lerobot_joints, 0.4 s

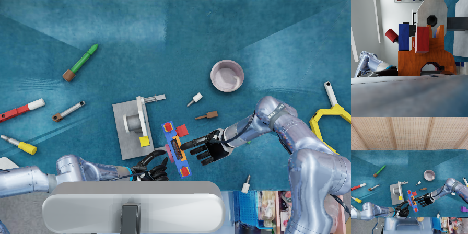R joints 83 -70 -10 -68 8 -55 54, 306 -52 181, 2 100 0, -1 0 -100, 35, tips -17 92 118, -34 116 143, -35 76 91, -47 74 74, -61 70 60. L joints -54 -77 -34 -111 -95 28 -19, 286 -1 149, 81 -48 -33, -47 -21 -86, 32, tips 9 94 120, 30 116 146, 31 83 91, 43 84 73, 56 79 58. Camera 235 -33 1152, 16 0 -99, 1 -100 0
{"right_j1.pos": 82.5, "right_j2.pos": -69.5, "right_j3.pos": -9.5, "right_j4.pos": -68.1, "right_j5.pos": 7.7, "right_j6.pos": -54.6, "right_j7.pos": 54.0, "right_grip.pos": 33, "right_thumb_x.pos": -17.0, "right_thumb_y.pos": 92.0, "right_thumb_z.pos": 118.3, "right_index_x.pos": -33.7, "right_index_y.pos": 116.5, "right_index_z.pos": 142.9, "right_middle_x.pos": -34.7, "right_middle_y.pos": 76.3, "right_middle_z.pos": 90.9, "right_ring_x.pos": -47.1, "right_ring_y.pos": 74.2, "right_ring_z.pos": 74.3, "right_little_x.pos": -60.6, "right_little_y.pos": 69.5, "right_little_z.pos": 60.1, "left_j1.pos": -54.2, "left_j2.pos": -76.9, "left_j3.pos": -33.8, "left_j4.pos": -110.9, "left_j5.pos": -94.6, "left_j6.pos": 27.7, "left_j7.pos": -18.9, "left_grip.pos": 32, "left_thumb_x.pos": 9.3, "left_thumb_y.pos": 93.5, "left_thumb_z.pos": 120.2, "left_index_x.pos": 30.1, "left_index_y.pos": 116.4, "left_index_z.pos": 146.3, "left_middle_x.pos": 30.6, "left_middle_y.pos": 83.4, "left_middle_z.pos": 90.8, "left_ring_x.pos": 42.9, "left_ring_y.pos": 84.4, "left_ring_z.pos": 72.6, "left_little_x.pos": 56.4, "left_little_y.pos": 78.9, "left_little_z.pos": 58.2}

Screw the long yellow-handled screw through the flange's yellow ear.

{"right_j1.pos": 82.5, "right_j2.pos": -69.5, "right_j3.pos": -9.5, "right_j4.pos": -68.2, "right_j5.pos": 7.6, "right_j6.pos": -54.6, "right_j7.pos": 54.0, "right_grip.pos": 0, "right_thumb_x.pos": -17.0, "right_thumb_y.pos": 91.8, "right_thumb_z.pos": 118.6, "right_index_x.pos": -33.7, "right_index_y.pos": 116.2, "right_index_z.pos": 142.8, "right_middle_x.pos": -34.7, "right_middle_y.pos": 76.3, "right_middle_z.pos": 90.9, "right_ring_x.pos": -47.1, "right_ring_y.pos": 74.2, "right_ring_z.pos": 74.3, "right_little_x.pos": -60.5, "right_little_y.pos": 69.5, "right_little_z.pos": 60.0, "left_j1.pos": -42.7, "left_j2.pos": -73.0, "left_j3.pos": -31.1, "left_j4.pos": -118.9, "left_j5.pos": -83.6, "left_j6.pos": 20.2, "left_j7.pos": -30.6, "left_grip.pos": 38, "left_thumb_x.pos": 9.3, "left_thumb_y.pos": 93.5, "left_thumb_z.pos": 120.2, "left_index_x.pos": 30.1, "left_index_y.pos": 116.3, "left_index_z.pos": 146.3, "left_middle_x.pos": 30.6, "left_middle_y.pos": 83.4, "left_middle_z.pos": 90.8, "left_ring_x.pos": 42.9, "left_ring_y.pos": 84.4, "left_ring_z.pos": 72.6, "left_little_x.pos": 56.4, "left_little_y.pos": 78.9, "left_little_z.pos": 58.2}
